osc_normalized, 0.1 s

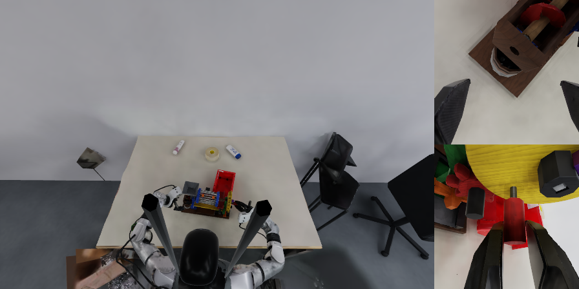R 351 -140 104, 59 77 -24, 51 -13 85, 16. L 347 176 80, 24 -52 -82, -80 -58 13, 81. Camera -49 -47 1061, 65 3 -76, 6 -100 1

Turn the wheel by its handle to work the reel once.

[-0.012, 0.002, 0.001, 0.000, 0.000, 0.000, 1.00, 0.000, 0.000, 0.000, 0.000, 0.000, 0.000, -1.00]
